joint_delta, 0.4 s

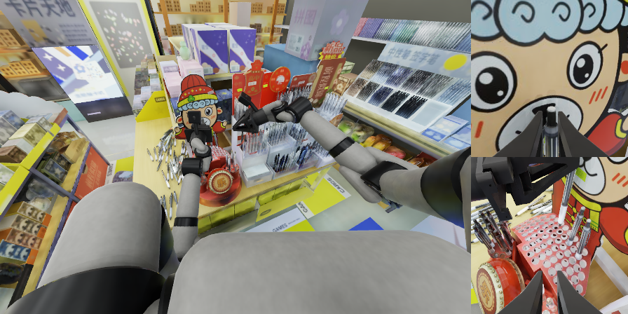R joints -34 25 -28 -102 16 36 -58, 579 46 332, 12 84 -53, 99 -15 -1, 10. L joints 14 5 -2 -126 0 18 2, 622 190 328, 100 1 6, 1 -100 0, 11. Torso joints 709. Base. Camera 64 63 676, 71 -3 -71, -2 -100 2

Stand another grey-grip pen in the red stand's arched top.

R500500500500500500500501 L510479505508476491480489 B500500500
